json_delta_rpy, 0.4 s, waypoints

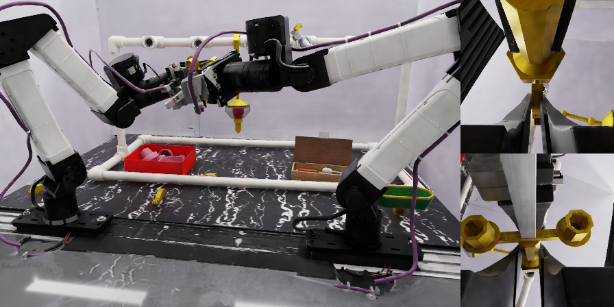R 158 13 316, 50 86 -10, -20 23 95, 20. L 240 34 324, 21 -91 34, 19 -31 -93, 12. Camera -589 -155 383, 94 15 -31, 16 -99 0

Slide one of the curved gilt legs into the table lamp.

{"right": {"position": {"x": -0.4, "y": -0.7, "z": -0.1}, "rotation": {"roll": -0.5, "pitch": 0.0, "yaw": 0.2}, "grip": 0.06}, "left": {"position": {"x": -4.8, "y": 2.7, "z": -1.1}, "rotation": {"roll": 0.0, "pitch": 0.4, "yaw": 0.7}, "grip": 0.00}}
